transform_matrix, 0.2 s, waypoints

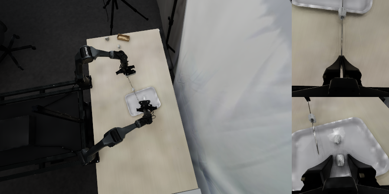R 482 9 16, 2 63 -78, 100 -8 -3, 43. L 367 291 46, 5 -31 -95, -97 -24 3, 2. Camera 432 -265 1200, 5 28 -96, 98 -18 0
right matrix: 0.079 0.997 0.022 0.482 0.775 -0.075 0.627 0.009 0.627 -0.032 -0.778 0.016; gripper: 0.043
left matrix: 0.236 -0.970 0.051 0.367 -0.921 -0.240 -0.307 0.291 0.310 0.026 -0.950 0.046; gripper: 0.002

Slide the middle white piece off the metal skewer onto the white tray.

right matrix: 0.079 0.996 0.038 0.486 0.769 -0.085 0.633 0.006 0.634 -0.020 -0.773 0.019; gripper: 0.044
left matrix: 0.237 -0.970 0.053 0.368 -0.921 -0.241 -0.306 0.291 0.309 0.024 -0.951 0.047; gripper: 0.000
